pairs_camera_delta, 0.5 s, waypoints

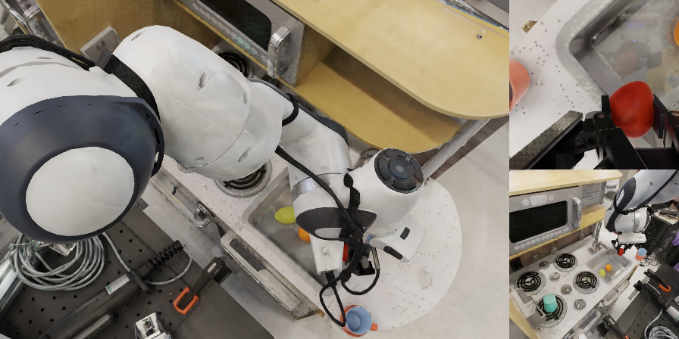R 188 169 853, -2 49 87, -14 -86 48, 37. Camera 960, 0 -37 -93

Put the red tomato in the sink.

position x=-36 y=-1 z=+43 rotation rx=-0.2 ry=+6.9 rz=+12.2 grip=-37
